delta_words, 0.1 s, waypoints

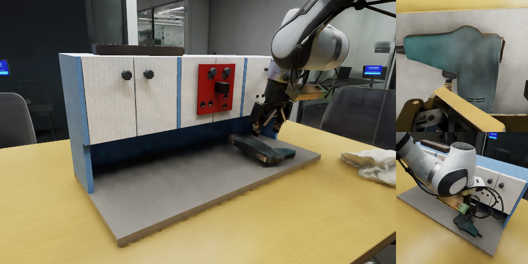R 213 245 743, -13 98 13, -82 -4 -57, 87. Camera 360, 1 31 95, 100 -3 0

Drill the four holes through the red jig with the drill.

R down 7 away 6 tipaway 0 open 1
